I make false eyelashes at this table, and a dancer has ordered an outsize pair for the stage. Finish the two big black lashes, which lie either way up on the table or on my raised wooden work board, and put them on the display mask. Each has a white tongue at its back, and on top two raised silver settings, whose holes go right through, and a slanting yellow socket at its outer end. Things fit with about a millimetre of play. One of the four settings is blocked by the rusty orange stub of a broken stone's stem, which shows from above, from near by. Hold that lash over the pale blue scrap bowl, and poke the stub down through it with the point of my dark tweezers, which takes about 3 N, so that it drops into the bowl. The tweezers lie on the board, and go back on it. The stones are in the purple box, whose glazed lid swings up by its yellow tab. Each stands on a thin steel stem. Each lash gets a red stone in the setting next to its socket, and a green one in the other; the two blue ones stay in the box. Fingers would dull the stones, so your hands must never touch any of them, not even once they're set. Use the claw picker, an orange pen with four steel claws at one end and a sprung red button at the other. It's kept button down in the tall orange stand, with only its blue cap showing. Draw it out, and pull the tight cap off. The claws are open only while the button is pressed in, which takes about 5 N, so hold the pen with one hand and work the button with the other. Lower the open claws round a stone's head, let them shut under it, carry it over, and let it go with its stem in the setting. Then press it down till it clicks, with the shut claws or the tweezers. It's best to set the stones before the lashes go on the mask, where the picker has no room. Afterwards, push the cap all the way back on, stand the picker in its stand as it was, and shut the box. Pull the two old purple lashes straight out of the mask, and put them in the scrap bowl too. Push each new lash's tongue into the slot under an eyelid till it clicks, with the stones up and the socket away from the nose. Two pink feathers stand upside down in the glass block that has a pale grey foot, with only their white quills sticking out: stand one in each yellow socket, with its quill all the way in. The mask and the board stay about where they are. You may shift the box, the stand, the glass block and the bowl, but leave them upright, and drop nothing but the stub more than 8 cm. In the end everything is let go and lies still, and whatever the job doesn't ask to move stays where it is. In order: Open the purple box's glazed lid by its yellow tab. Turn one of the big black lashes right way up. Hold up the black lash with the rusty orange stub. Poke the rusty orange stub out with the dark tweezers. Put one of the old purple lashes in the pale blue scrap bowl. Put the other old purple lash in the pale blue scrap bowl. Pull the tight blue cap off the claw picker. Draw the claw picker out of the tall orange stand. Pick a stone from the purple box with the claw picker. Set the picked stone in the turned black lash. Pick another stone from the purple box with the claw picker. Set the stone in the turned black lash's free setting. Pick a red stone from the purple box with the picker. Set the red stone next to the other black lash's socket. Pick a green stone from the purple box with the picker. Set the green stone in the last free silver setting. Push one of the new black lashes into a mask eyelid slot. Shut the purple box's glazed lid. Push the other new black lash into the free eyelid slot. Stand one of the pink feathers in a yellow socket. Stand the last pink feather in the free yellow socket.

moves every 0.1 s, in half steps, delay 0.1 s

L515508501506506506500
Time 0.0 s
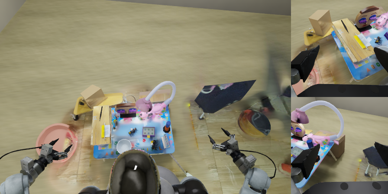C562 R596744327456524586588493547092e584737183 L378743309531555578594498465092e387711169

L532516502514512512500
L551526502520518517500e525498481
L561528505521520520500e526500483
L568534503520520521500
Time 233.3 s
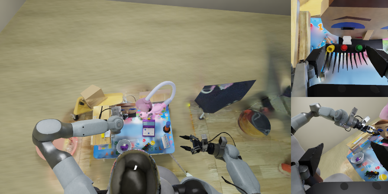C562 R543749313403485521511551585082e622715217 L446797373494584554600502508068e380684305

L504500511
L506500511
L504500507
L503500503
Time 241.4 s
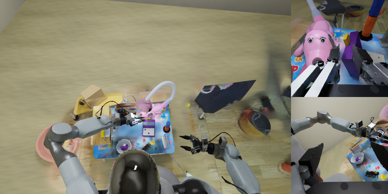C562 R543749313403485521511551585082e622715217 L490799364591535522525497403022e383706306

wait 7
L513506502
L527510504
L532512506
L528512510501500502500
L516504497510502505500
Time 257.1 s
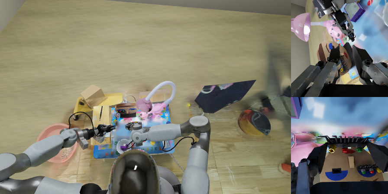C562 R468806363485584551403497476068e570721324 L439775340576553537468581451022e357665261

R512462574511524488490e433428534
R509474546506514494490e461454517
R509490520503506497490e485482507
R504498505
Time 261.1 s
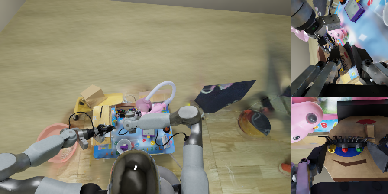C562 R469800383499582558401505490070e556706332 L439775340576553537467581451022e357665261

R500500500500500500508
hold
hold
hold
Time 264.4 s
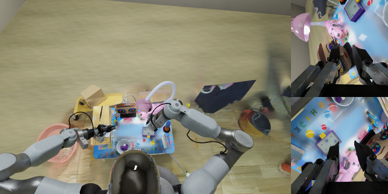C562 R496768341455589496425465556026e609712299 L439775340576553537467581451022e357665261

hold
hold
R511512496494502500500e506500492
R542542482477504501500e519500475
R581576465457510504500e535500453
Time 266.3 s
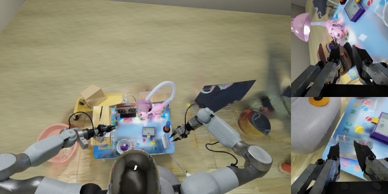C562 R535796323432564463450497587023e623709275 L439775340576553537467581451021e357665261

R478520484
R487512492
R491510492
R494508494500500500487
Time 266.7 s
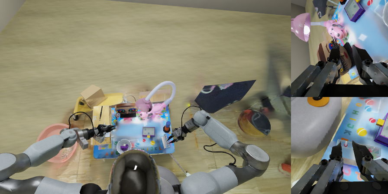C562 R531799321432563463450497586019e623710276 L439775340576553537467581451021e357665261

R494506496500500500487
R495504497500500500486
R497502499499500498495
Re498494507
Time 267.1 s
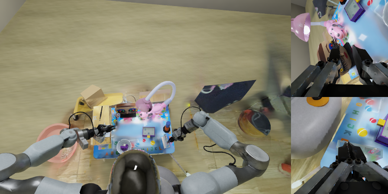C562 R531800320432563463450497587003e623711276 L439775340576553537467581451021e357665261

hold
hold
R499472498
R499444498
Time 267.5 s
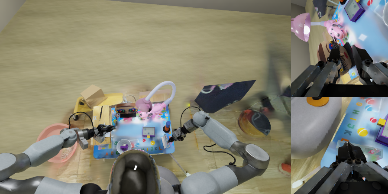C562 R531799320433564463450498587003e623709277 L439775340576553537467581451021e357665261

R499418503
R499408503
R499402503
R499402503
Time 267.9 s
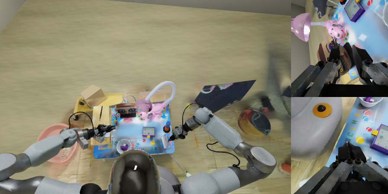C562 R531784320433564462450499587003e625705273 L439775340576553537467581451021e357665261

R497440503
R497480503
hold
hold
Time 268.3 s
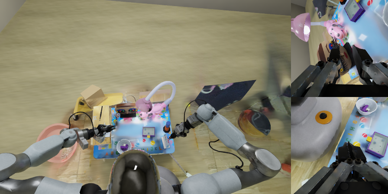C562 R530774320433564463450498586003e626702271 L439775340576553537467581451021e357665261

hold
R492494502499502503498e499502503
R469480508493508511499e496506508
R438462516485516520498e493512517
R420448524479522526498e491516524
R409434532472526530498e488520527
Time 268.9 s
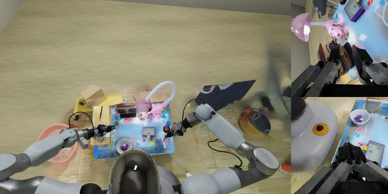C562 R521768322424553464457500590003e625704273 L439775340576553537467581451021e357665261

R408428541466528532498e487524530
R414424547464528531498e485526530
R426428550463526529498e483526526
R438436550464524524498e485526524
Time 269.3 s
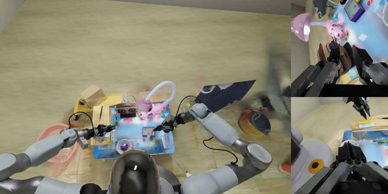C562 R503752330408525471475516595003e622708279 L439775340576553537467581451021e357665261

R451450543466520519498e486522521
R467462534474514517498e489518516
R482480521484508509498e493512511
R493494511494502502498e497504505
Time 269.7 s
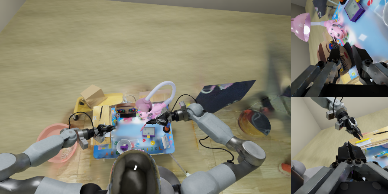C562 R493742338402507480483534593003e620712282 L439775340576553537467581451021e357665261

R499496504
R501498504
hold
hold
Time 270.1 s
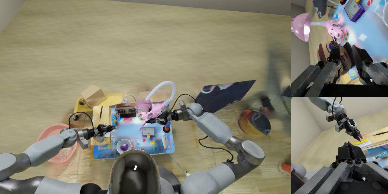C562 R493741339402506480483535592003e619713283 L439775340576553537467581451021e358665261

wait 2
L500500506503502501500e501498504
L499498523512504504500e504500513
L499492549527506510500e508500525
L505486568540510512500e509504535
L523474577550516511500e513510546
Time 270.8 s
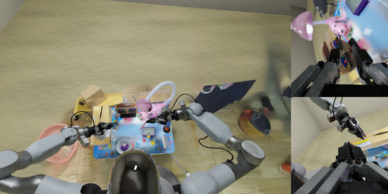C562 R493741339402506480483535592003e619713283 L439774346575551542462585464021e359665265

L541460575558524508500e516514554
L567446562563532505500e517520560
L589436540567538499500e521528563
L606430509569546492500e521536563
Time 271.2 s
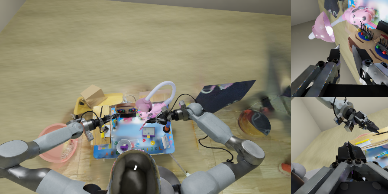C562 R493741339402506480483535592003e619713283 L450764360582535546455588512021e362669275

L611434474565552487500e522542560
L607440446562554484500e523546556
L595452423555552482500e523546549
L575464414547548483500e520544542
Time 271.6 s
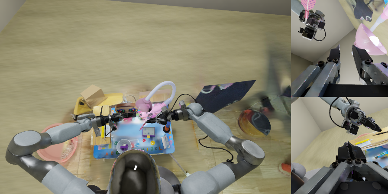C562 R493741339402506480483535592003e619713283 L472751354597509521479572566021e366677287

L553478417539542483500e517538532
L533486434529532486500e514530523
L517496461515518493500e508518512
L506498487506506498500e501506504
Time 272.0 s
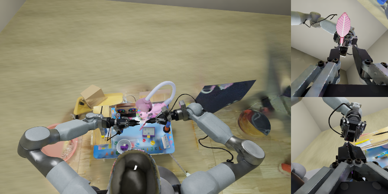C562 R493741339402506480483535592003e619713283 L483747339600497494507554584021e370684293

hold
hold
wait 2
L517498501
L535496499501498497500
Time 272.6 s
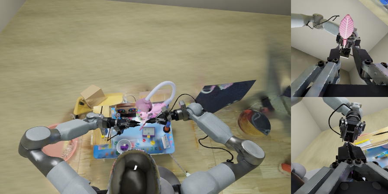C562 R493741339402506480483535592003e619713283 L484747338600497493508553585021e370684294

L540492493
L533496491
L524496496
L518496496
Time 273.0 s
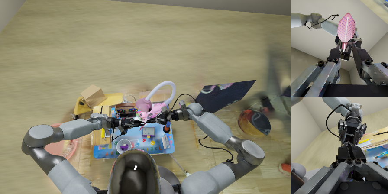C562 R493741339402506480483535592003e619713283 L490746338600496493508552585021e372685297

L511496496
L510498497
L507498496500500500478
L503498497500500500478
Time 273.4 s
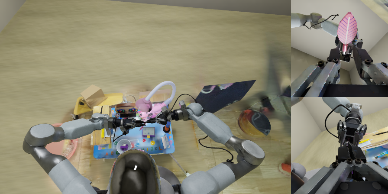C562 R493741339402506480483535592003e619713283 L492746338600496494508552585018e373685298

L501498497500500500485
L500498500500500500494
L500498500500500500494
L500498500500500500494
R499500498500500500518
R499500498500500500518
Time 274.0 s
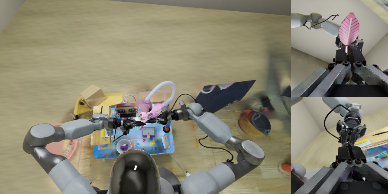C562 R493741339402506480483535592004e619713283 L493746338600496493508552585006e373685298

R500500500500500500515
R500500500500502500506
hold
hold
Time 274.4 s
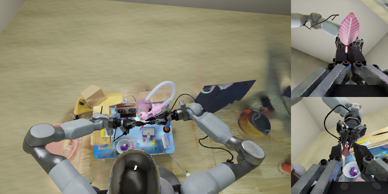C562 R493741339402506480484535592020e619712283 L493746338600496493508552585006e373685298

hold
hold
R514498504
R525498506
R528498510 Le494510494
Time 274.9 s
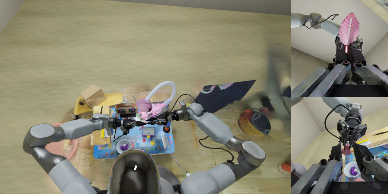C562 R494741339402506480484535592020e620712282 L493746338600496493508552585006e373685297

R521498508 Le491510492
R517498507
R515498506
R513498506
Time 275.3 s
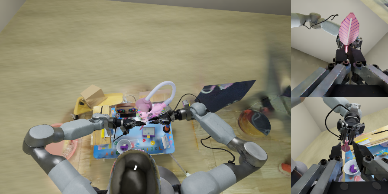C562 R498741340402506481484535592020e621711281 L493746338600496493508552585006e372686297

R512498504
R512498504
R513498506
R510498505
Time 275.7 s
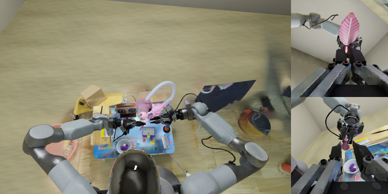C562 R500741340402506481484535592020e621711280 L493746338600496493508552585006e372686297

R506498504
hold
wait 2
L501500497496500499494e500504500
L503498497487496494494e497512499
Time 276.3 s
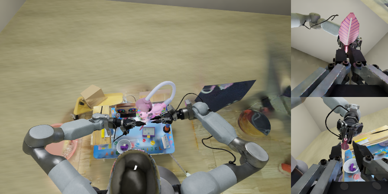C562 R501740341402506481484535592020e621710280 L493746338600496493508552585007e372687297

L505496496474492485494e495526497
L506498492462490481494e494538496
L504500492452488476494e491546492
L501500496444484470494e490552489
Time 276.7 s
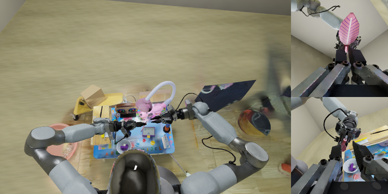C562 R501740341402506481484535592020e621710280 L494746337599484502509569572007e371692296

L494506500439482467494e489558485
L485514505434480465494e489560478
L475524513431478464494e487562475
L468536512429476464494e488560470
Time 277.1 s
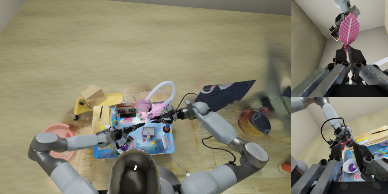C562 R501740341402506481484535592020e621710280 L491748338590468528521591537007e369704292

L461546515431474464494e489558468
L455556511434472465494e491554465
L449568506437472468494e491548465
L451570499444474470494e493542466
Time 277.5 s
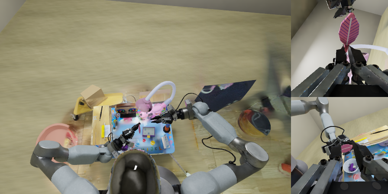C562 R501740341402506481484535592020e621710280 L483759341573469562542591496007e367715286

L456566495452476476494e494536470
L461558492460480481494e493526473
L470544491472486486493e496518480
L483528493482492491493e498512488
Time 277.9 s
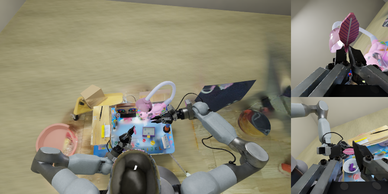C562 R501740341402506481484535592020e621710280 L475772339557482580558578476007e365722280

L493510498492496496493e499504496
hold
hold
hold
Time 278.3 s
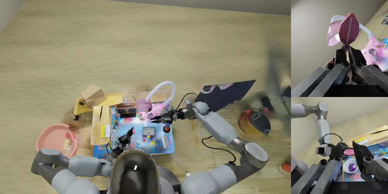C562 R501740341402506481484535592020e621710280 L473774338554485583560575473007e365723279

hold
L501500508e503504503
L501504527497494497493e509510510
L502508552491486490493e518522517
L506512570487480485493e528530522
L505516580484478482493e534536527
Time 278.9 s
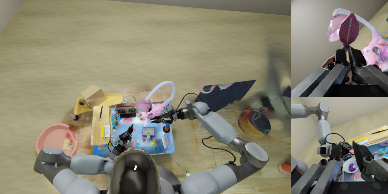C562 R501740341402506481484535592020e621710280 L473775346547488587566571474007e368726281

L507520586479474480493e538538527
L507524584475472476493e542542526
L512526576474474473493e545542523
L514530567474476473493e545540521
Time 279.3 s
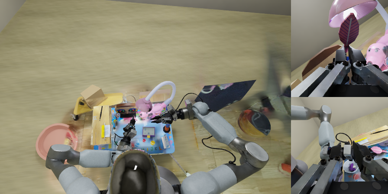C562 R501740341402506481484535592020e621710280 L475780363528498596581554477007e376734286

L516530554475478475493e544538517
L516528541476480478493e538532513
L513522527482486483493e530524509
L509512516490492489493e518514505
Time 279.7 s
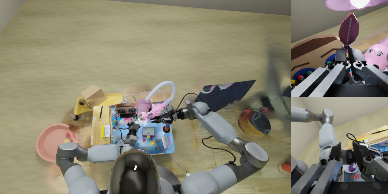C562 R501740341402506481484535592020e621710280 L478785373514512598592535482007e383740289

L502508508497496497493e509506501
L503502503
hold
hold
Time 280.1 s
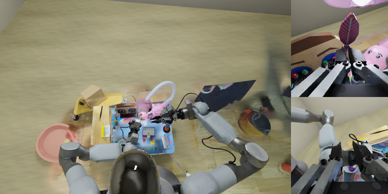C562 R501740341402506481484535592020e621711280 L479786374512515598593532484007e386742290

hold
R501528521505504496500e496506508
R502594577517518482500e487518519
R513668641531534467500e475534533
R530702675541542459500e467544540
R547696674542540461500e464546539
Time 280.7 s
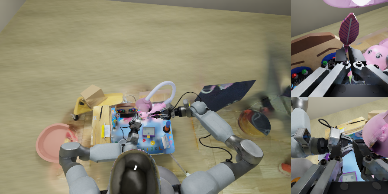C562 R503764361403525500505518598020e618715285 L479786374512515598593532484007e386742290

R548654640536530467500e467540534
R534598586523518480500e478528522
R513538534508506493500e490512509
R502512506
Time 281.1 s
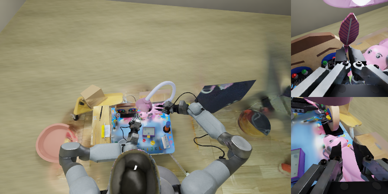C562 R511790386412540525524493597020e612721290 L479786374512515598593532484007e386742290

hold
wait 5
L498506507
L497510511499500498493
L496510514
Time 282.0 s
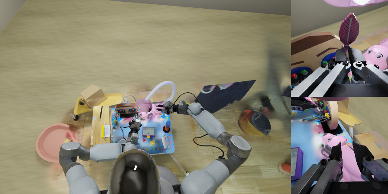C562 R511791386412541525524493597020e612722291 L479787375512515598593532484007e386742290

L497508511
L499506509e498512486
L499506509501502497493e497514484
L496508508
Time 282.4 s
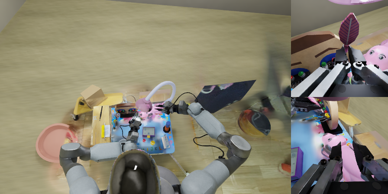C562 R511791386412541525524493597020e612722291 L479788377513514598593531483007e386743289

L490508509
L496504508
L497502505
hold
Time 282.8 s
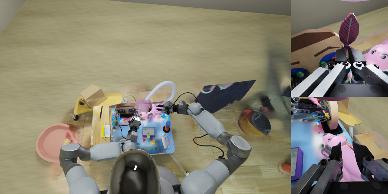C562 R511791386412541525524493597020e612722291 L478790378513514598593531483007e386744288

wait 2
L499502503
L499506503
L497506503
L499508503
